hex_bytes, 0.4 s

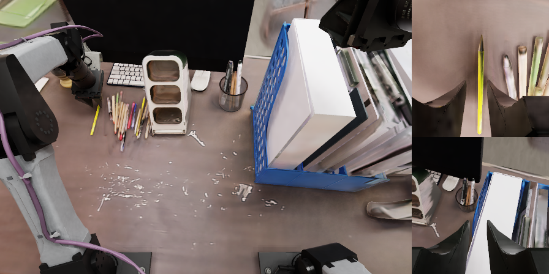R 172 152 262, -17 34 93, 98 0 18, 20. L -375 536 423, -16 95 28, 99 15 7, 25. Camera 557, 0 88 48, 100 0 0

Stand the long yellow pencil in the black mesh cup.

800800800800800800C1E7F97F880580F7FA805B43
